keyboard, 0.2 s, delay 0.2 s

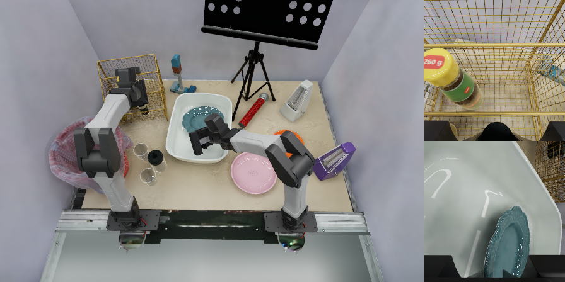R -18 889 549, -54 69 48, -25 -68 69, 26. L -321 814 656, -13 70 70, 98 0 18, 37. Camera 954, 0 87 49, 100 0 0

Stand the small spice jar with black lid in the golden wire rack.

R> x1 L> a1 r1 x37
